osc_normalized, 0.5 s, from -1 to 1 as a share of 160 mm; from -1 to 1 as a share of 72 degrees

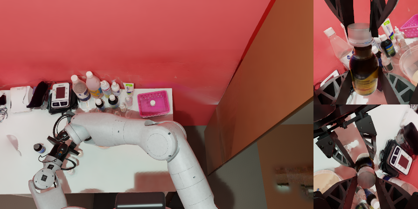R 406 302 193, 31 36 -88, 73 50 46, 27. L 419 325 139, 92 -35 -18, -40 -80 -45, 39. Camera 45 -37 1310, 38 -1 -92, -2 -100 1

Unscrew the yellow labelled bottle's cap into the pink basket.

[-0.014, -0.038, 0.043, 0.004, 0.004, -0.011, 1.00, -0.003, 0.025, -0.025, 0.000, 0.000, 0.000, 1.00]
